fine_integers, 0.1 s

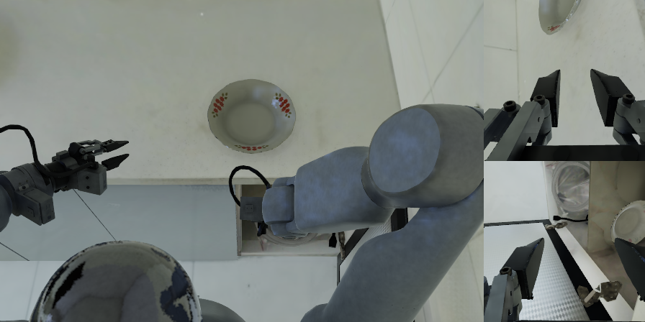R 350 -205 350, 32 -10 -94, 95 -3 32, 65. L 418 146 525, 63 -60 -49, -57 8 -82, 30. Camera -17 -101 1327, 46 1 -89, 2 -100 0
34997,-20533,35008,20483,19558,2333,6484,41775,14621,52526,-13737,21254,-14389,2967

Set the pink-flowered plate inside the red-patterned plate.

35566,-21433,32237,20431,18998,2609,6475,41748,14916,52109,-13837,21275,-14257,2952
